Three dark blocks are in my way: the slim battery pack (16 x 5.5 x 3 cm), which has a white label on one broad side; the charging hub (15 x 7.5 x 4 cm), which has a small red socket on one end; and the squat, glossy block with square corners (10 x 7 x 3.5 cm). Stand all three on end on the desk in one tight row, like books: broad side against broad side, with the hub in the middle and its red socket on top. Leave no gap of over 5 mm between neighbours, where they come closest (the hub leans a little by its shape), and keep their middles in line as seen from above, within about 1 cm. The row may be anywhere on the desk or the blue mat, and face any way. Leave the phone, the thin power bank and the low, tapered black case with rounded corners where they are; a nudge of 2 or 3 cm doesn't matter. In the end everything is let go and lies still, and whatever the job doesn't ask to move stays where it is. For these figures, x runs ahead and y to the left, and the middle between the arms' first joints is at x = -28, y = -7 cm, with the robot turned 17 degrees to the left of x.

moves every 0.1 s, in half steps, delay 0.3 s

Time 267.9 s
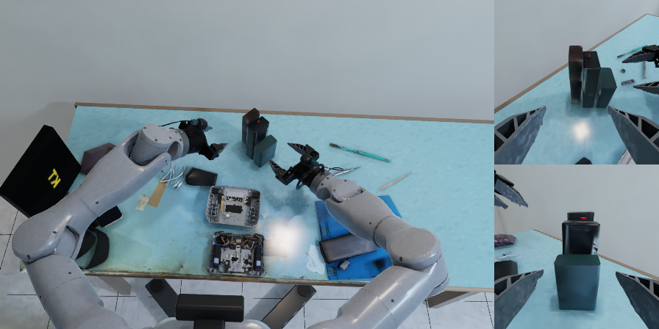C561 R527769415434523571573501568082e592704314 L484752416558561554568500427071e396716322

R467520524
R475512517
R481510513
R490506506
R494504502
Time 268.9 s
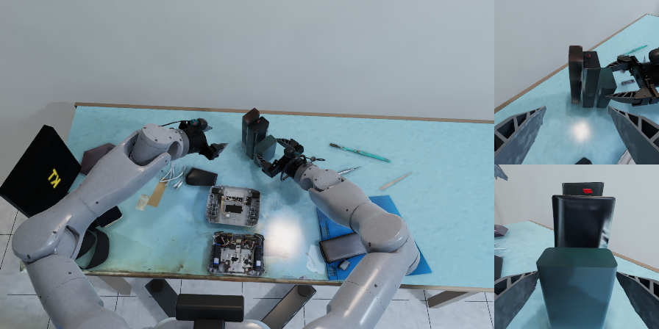C561 R518777424434527570573501568082e581710323 L484752416558561554568500427071e396716322

hold
R500502500500500500460
R500502500500500500460
R500502500500502500460
R500502500500502500460
R500502500500500500460
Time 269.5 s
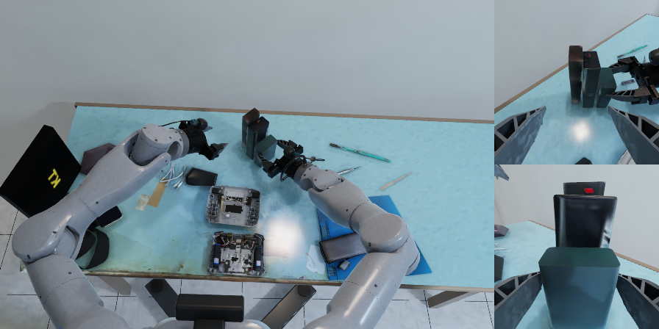C561 R518777424434527570573501569070e581710323 L484752416558561554568500427071e396716322

hold
hold
hold
hold
R498498500
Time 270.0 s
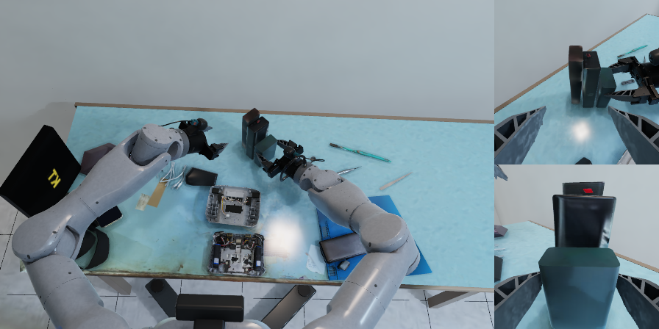C561 R518777424434526571573501568070e581710323 L484752416558561554568500427071e396716322

hold
R496496502
R494496504
R494500504
R496502504
R498504502
R498506500
R498504498
R498504498
